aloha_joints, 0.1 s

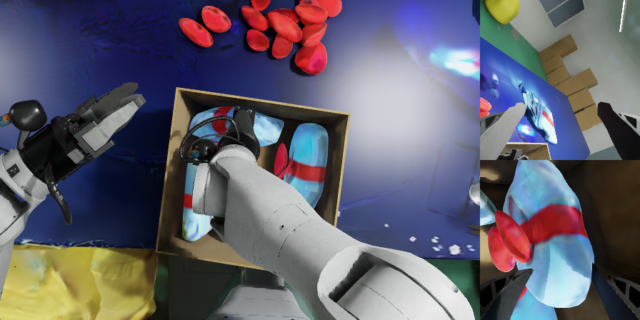R joints -126 101 133 -112 127 35 -9, 381 41 206, 41 -4 -91, 90 -11 42, 66. L joints 118 -16 -137 -124 -158 37 14, 411 179 496, 62 -78 -9, -33 -37 87, 81. Camera 336 -9 1098, -2 6 -100, 2 -100 -6
[2.051, -0.288, -2.389, -2.166, -2.765, 0.644, 0.251, 0.99, -2.197, 1.771, 2.314, -1.947, 2.214, 0.604, -0.165, 0.80]

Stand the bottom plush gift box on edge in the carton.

[2.051, -0.288, -2.389, -2.166, -2.765, 0.644, 0.251, 1.00, -2.152, 1.833, 2.341, -2.008, 2.315, 0.561, -0.362, 0.65]
